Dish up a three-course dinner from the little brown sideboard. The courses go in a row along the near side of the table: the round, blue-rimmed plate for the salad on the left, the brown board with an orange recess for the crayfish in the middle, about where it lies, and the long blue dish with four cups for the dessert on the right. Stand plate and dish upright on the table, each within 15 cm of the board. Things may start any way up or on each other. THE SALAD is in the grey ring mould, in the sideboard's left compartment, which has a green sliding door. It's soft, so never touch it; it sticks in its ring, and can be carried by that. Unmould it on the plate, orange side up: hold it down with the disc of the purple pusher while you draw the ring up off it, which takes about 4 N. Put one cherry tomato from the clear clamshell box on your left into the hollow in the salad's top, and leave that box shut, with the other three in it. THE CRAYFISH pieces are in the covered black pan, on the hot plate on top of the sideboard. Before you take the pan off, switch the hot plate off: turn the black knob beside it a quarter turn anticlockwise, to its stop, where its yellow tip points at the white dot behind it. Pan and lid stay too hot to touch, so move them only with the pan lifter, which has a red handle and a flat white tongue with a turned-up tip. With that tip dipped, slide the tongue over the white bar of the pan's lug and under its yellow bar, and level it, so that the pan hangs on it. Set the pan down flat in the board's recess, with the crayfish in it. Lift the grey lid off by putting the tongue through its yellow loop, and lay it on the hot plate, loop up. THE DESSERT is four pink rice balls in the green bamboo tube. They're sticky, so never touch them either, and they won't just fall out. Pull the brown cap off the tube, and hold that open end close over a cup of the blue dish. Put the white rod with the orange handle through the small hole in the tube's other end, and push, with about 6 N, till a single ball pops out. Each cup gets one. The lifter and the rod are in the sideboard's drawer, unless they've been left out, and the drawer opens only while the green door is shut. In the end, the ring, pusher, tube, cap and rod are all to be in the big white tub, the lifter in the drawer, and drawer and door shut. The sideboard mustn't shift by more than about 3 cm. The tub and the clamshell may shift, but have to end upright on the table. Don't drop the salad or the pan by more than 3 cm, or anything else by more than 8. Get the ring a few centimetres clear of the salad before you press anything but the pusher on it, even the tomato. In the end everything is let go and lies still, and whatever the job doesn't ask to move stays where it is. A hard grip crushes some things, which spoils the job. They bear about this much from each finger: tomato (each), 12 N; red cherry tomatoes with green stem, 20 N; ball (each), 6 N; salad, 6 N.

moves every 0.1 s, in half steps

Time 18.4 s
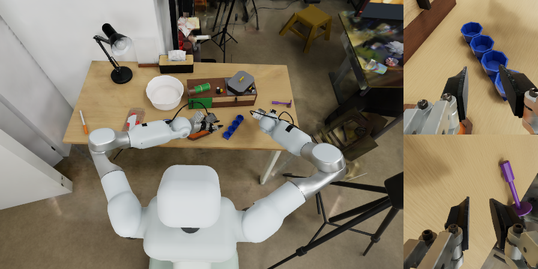C560 R608790461532570564537428559024e613693340 L527781436569555547556501417031e397719365

R591500601461496440500e335446656 L403486528511456482500
R564512594464496446500e328492641 L417492523510446486500
R558508587469498451500 L427496521506440491500e489558482
R546510565477500463500 L440500517503440491500e516564497
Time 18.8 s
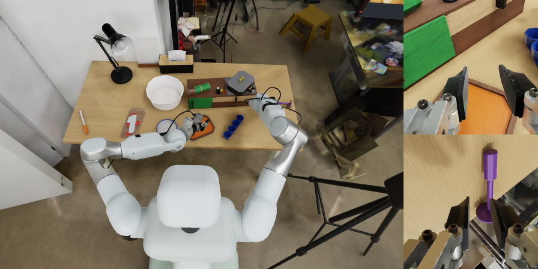C560 R619792478555569548510438578024e584691365 L508779444546545576585502447031e389727359

R534506553483498473500 L439504523503438491500
R525504526491500485500 L437512546501452494500
R514500510499500494500 L429524570499464496500
R508500499 L419526590500476500500
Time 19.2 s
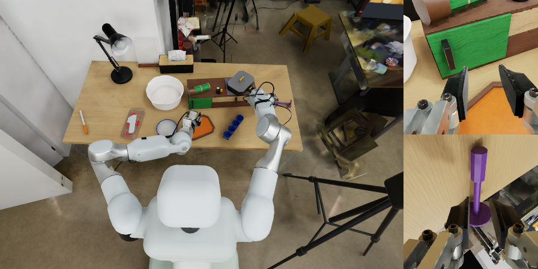C560 R622793483560566544504442581024e574698371 L495780455522542588597500475031e393734360

R504502499e489496504 L437530580498492500500e492516489
Re487496504 L461532576e503522495
L475538574
L502532555
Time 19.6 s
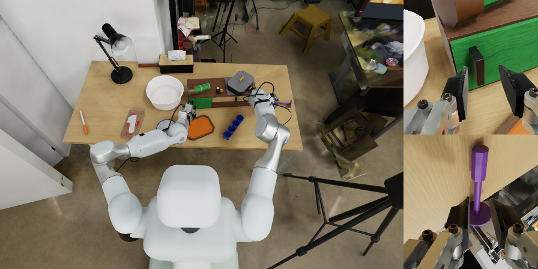C560 R622793483561566544504442581024e573698371 L489785469521543588597500477031e395737360

L507524541
L537516524
L559510514500502498500
L582504505500506498500
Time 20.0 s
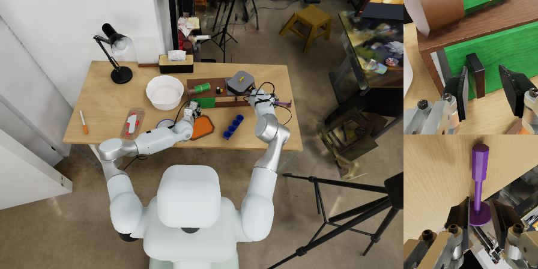C560 R623793483560566544504442581024e572698371 L497787474522542588597500476031e404739364

L585504507498506498500
Re487496504 L589504508498506498500e566524519
Re487496504 L589502508500506498500e568526516
L576506507
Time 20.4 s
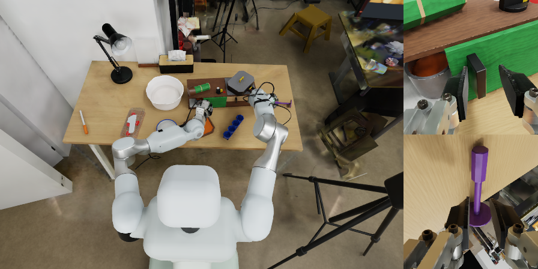C560 R622793483560566544504442581024e571698371 L515787475526542587596500472031e416743368

L564506505498504500500
L548504506
L540500505
L523500504
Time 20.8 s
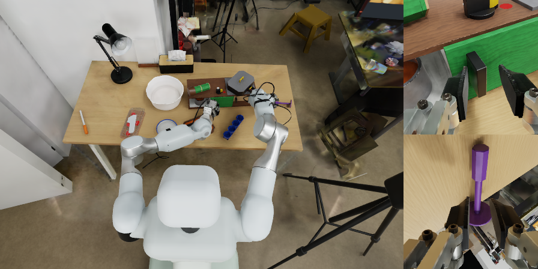C560 R623793483560566544504442581024e571697371 L524788476527543586595500470031e424743370

L508500501
L504500499
L504500499
L504500499
L504500499
L504500499
L504500499
L504500499
L504500499
L504500499
L504500499
L504500499
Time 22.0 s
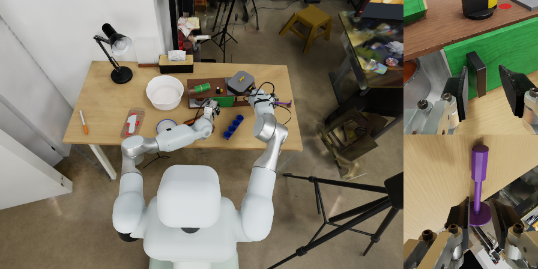C560 R622793483560566544504442581024e571697372 L524788476527543586595500470031e424743370

L504500499
hold
hold
L494492481
L485482462
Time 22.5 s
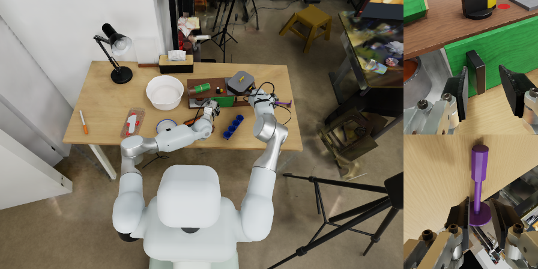C560 R622793483560566544504442581024e571697372 L523787474527543586596500470031e422743370

L480480457500502498540
L481484463500502498540
L468498481500502500540
L459510495500500500524
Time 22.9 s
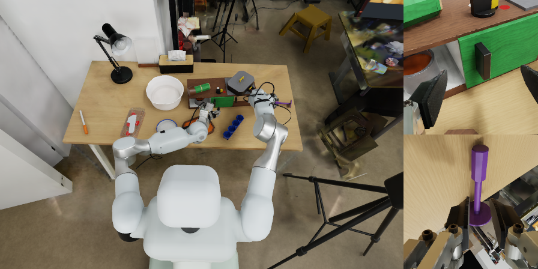C560 R622793483560566544504442581024e571697372 L518784469528542586595500469076e415743368

L434524508506486499513
L426530509512472498500e492546477
L438534503514464498500e519558480
L452528503513460496500
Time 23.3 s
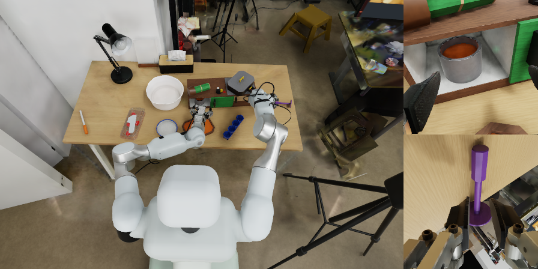C560 R622793483560566544504442581024e571697372 L504788472509533594599500490084e414750364

L472520501512470498500
L476516502508478499500
L482512501504488499500
L496508499
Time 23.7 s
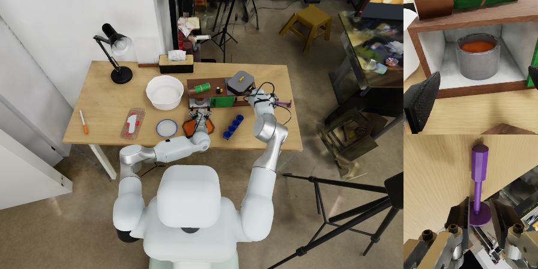C560 R622793483560566544504442581024e571697372 L500790472498528596600499502084e420754364

L498506500
L498504498
L500504498
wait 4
R512514510500502500500 L499510529
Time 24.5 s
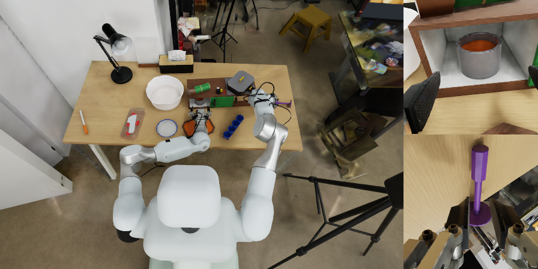C560 R623793484560566544504442581024e571699372 L500791473498528596600499502084e421754364

R524528520 L498518557
R535540524 L490520579
R541540525500504500500 L485516586
R534528520 L486510570
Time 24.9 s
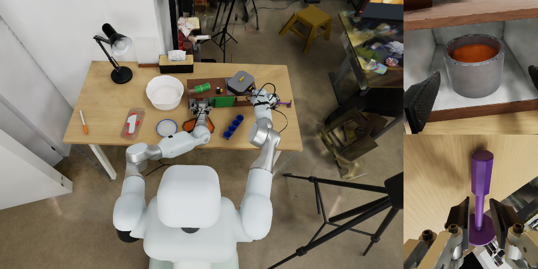C560 R628801488560567543506443582024e568714373 L501795486499528596600499502084e427754366

R527518515 L483508552
R516506509 L491502528
R509502503 L492496514
L497494505
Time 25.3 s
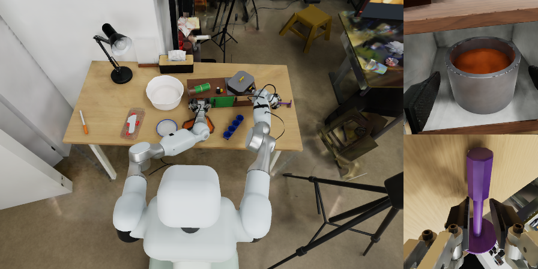C560 R631802490561567543506442581024e567723373 L499797490497528596600500503084e430753367

L499494504
L499494504
L499494504
L500494502
hold
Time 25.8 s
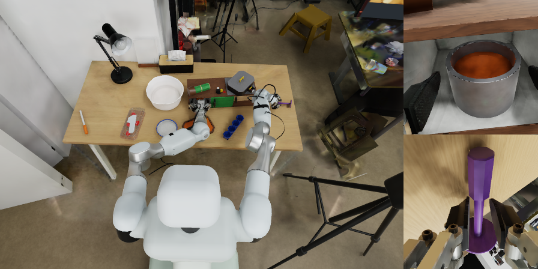C560 R631802490561567543506442581024e567724373 L499796491497528596600500503084e431753367

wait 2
L500498502
L499496504
R500500500500500500492 L501498504500500500492
R500500500500500500492 L498500502500500500492
R500500500500500500486 L500502500500500500484
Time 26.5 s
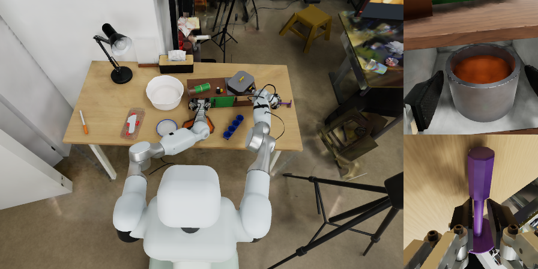C560 R631802490561567543506442581016e567724373 L499795491497528596600499503076e431753367

R500500500500500500488 L500502500500500500484
R500500500500500500490 L498502500498500502484
R500500500500500500492 L500502500498500502484
R500500500500500500495 L500502500500500500484
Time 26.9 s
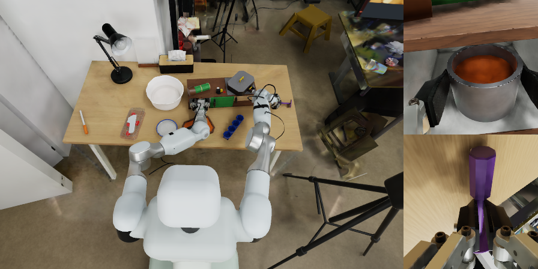C560 R631802490561567543506442581010e567724373 L499795492497528596600500503066e431753367

R500500500500500500495 L500502500500500500492
L500500500500500500492
L500500500500500500492
hold
R500474500
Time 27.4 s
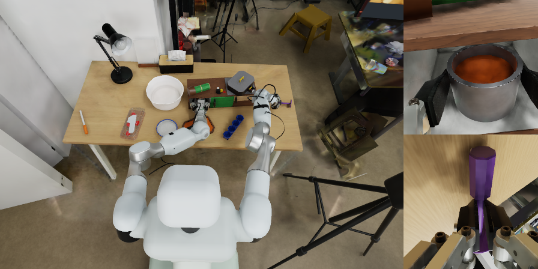C560 R631802489561567543506442581010e567721373 L499795492497528596600500503066e431753367

R498450500
R481432497504500513491 L500490490
R462434491507500527491 L500482480
R429424480508500545491 L506484444
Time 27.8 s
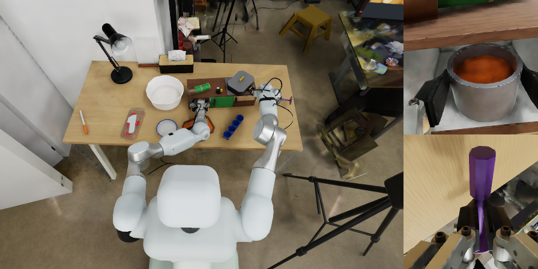C560 R626790488552573545514441580010e574702371 L499794488496528596600500504066e428753366

R404414477510498557491 L511488415
R394402476511498563491 L516496399
R394402476511500563491e585420428 L512496400500506498490
R390408475511500563491e585448428 L480494420500514498490
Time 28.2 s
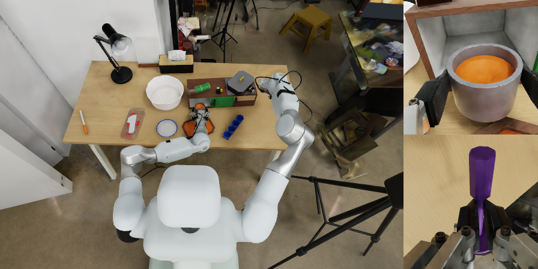C560 R606772483518585550539447575010e589681359 L499793470499529596600500501066e417754362

R386410476514498565491 L456492437502520498490e392508454
R377418473513498563491 L412492441502528500490e351492429
R377426469511498563491 L398496431500536498490
R368442467511498561491 L377490429500536500490
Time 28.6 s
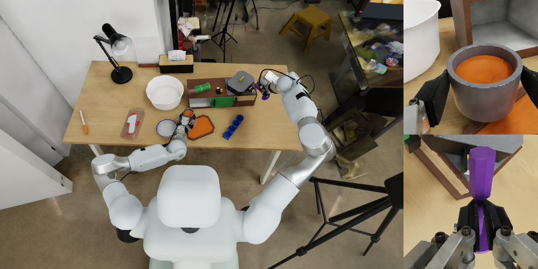C560 R582757477480579557559463571010e603678346 L481793459519529594598500480066e389750348

R368450467511498559491 L387488425500538500490
R361462462510498557491e564550452 L394490430500536500490e378438376
R363464462510498557491e560564459 L396492440500530500490e408444383
R360472458510498553491 L418492454500524498490
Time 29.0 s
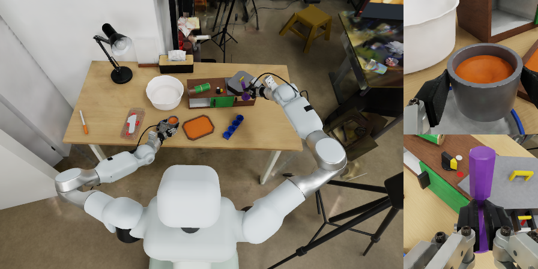C560 R557750471451560563571484569010e615687337 L460793445542530586590499457066e366738326

R359472460509498547491 L433492465502518500490
R356478457504496536491 L462512482502510500490
R362484458503498528491e509538503 L474536492
R360486458503498518491e500534512 L493544495
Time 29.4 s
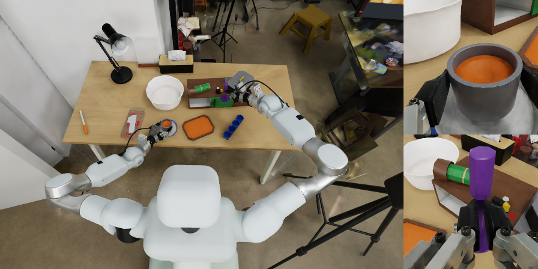C560 R530746464439545565573498569010e617693336 L453796441547529583587500451066e362734319

R360490456502498510491 L500538498
R356490455 L500518500
R356492455 L500506500
R360506456e465520551
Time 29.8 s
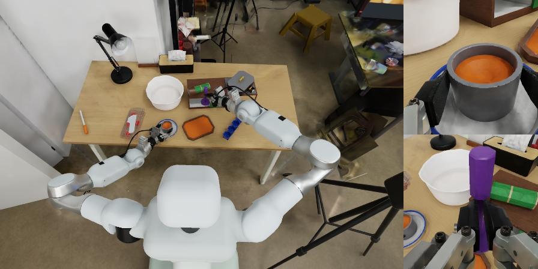C560 R503745456438543566573500569010e612695344 L453799441547529583587499451066e362736320

R362516458e457532556
R368536457
R371546458
R379564461
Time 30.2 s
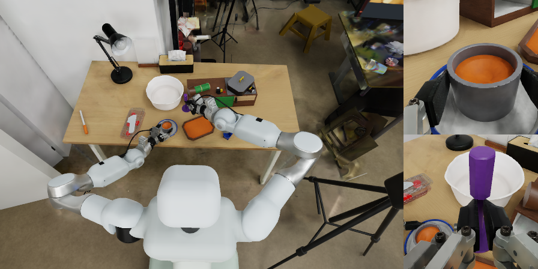C560 R477752449438542566572500569010e601701356 L453799441547529583587500451066e362736320

R383572462e431558559
R392574465e432568553
R397572468
R419564478
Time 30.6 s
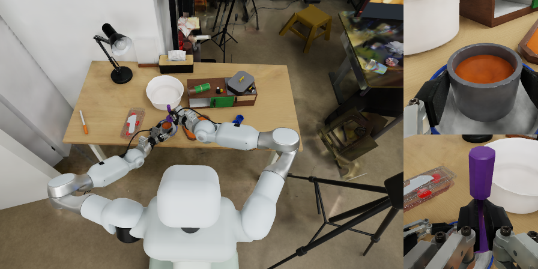C560 R455767442437542565572500570010e587711366 L453799441547529583587500451066e362736320

R440562484
R473554495
R489546498e488540502
R503526504e500528498
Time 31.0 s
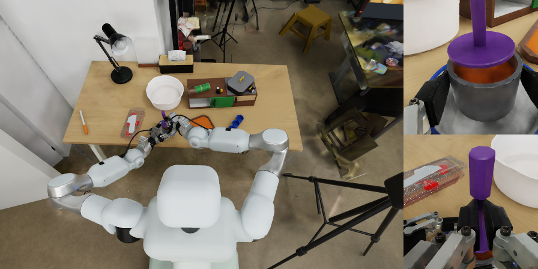C560 R449777440437543565572500570010e581717369 L453799441547529583587500451066e362736320

R503510504
R501494504
R501494504
R500494502
R500494502
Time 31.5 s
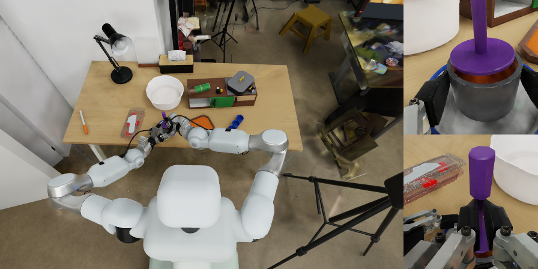C560 R450777441437543565572500570010e581719369 L453799441547529583587500451066e362736320

R500496502
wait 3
R502504500
R506508499
R506516499
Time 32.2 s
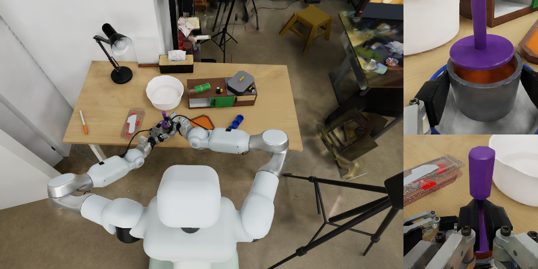C560 R450777441437542565572500569010e581719369 L453799441547529583587500451066e362736320

R502524498
R500528498
R500528498
R500518498
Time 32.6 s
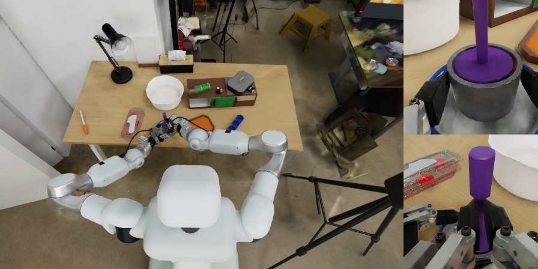C560 R450781441437542565572500569010e581721369 L453799441547529583587500451066e362736320

R500510498
R500504498
R500504498
R500504498
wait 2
